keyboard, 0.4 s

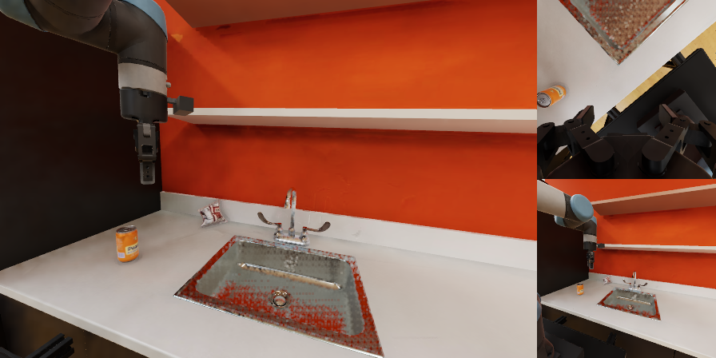R -239 71 381, -2 100 0, 54 1 -84, 85. Camera 385, 1 17 99, 100 -5 0

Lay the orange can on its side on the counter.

> a26 f49 w52 i1 e8 j13
